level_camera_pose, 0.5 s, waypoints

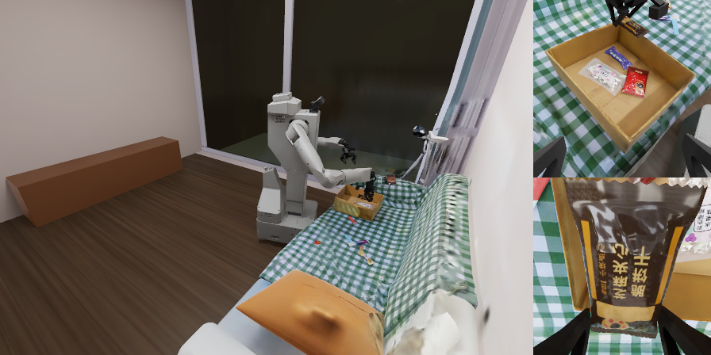R 799 982 1679, 15 99 -5, 52 -4 86, 53. L 735 831 2043, 10 57 -82, -98 -9 -19, 89. Base. Camera 1154, 0 43 90, 100 0 0
R700746670515599495552496586053 L684708761510557418402491481089 B500500500

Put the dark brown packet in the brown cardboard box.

R709761682516599496556494582048
